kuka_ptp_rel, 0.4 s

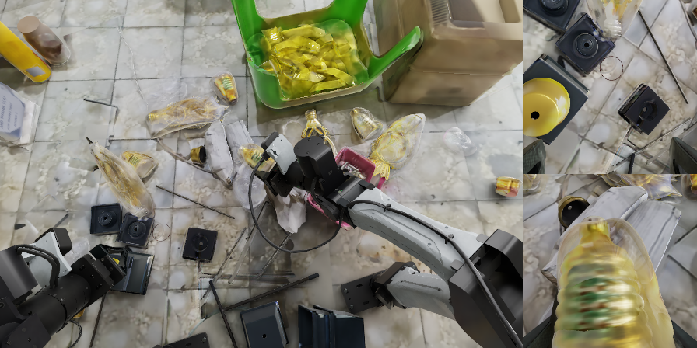R joints 22 87 42 6 -15 -5, 360 -78 108, 61 52 -60, 60 -80 -9, 60. L joints 11 62 68 -74 12 -12, 225 276 217, 39 -13 -91, 30 -92 26, 78. Camera 148 1 765, 28 -9 -96, -30 -95 0

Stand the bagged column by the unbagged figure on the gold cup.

R: PTP_REL {A1 4.80, A2 0.68, A3 -3.11, A4 10.03, A5 -4.72, A6 -0.09}
R: GRIP(19.6)
L: PTP_REL {A1 2.21, A2 1.50, A3 -0.19, A4 -0.67, A5 10.70, A6 6.05}
L: GRIP(78.4)
